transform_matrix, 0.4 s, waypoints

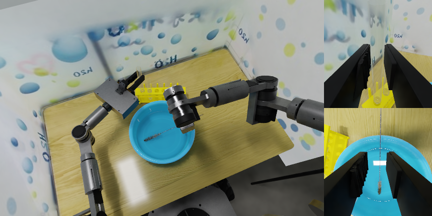R 400 -88 153, 8 -22 -97, -99 4 -10, 27. L 600 9 211, 47 -88 -6, -88 -47 -1, 19. Camera 164 99 891, 38 -16 -91, -40 -92 0
right matrix: -0.059 -0.995 0.085 0.400 -0.975 0.039 -0.219 -0.088 0.214 -0.096 -0.972 0.153; gripper: 0.027
left matrix: 0.019 -0.885 0.466 0.600 -0.053 -0.466 -0.883 0.009 0.998 -0.008 -0.056 0.211; gripper: 0.019

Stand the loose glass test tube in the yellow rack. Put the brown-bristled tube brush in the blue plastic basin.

right gripper: 0.026
left matrix: 0.020 -0.885 0.465 0.601 -0.054 -0.465 -0.883 0.009 0.998 -0.007 -0.057 0.192; gripper: 0.016
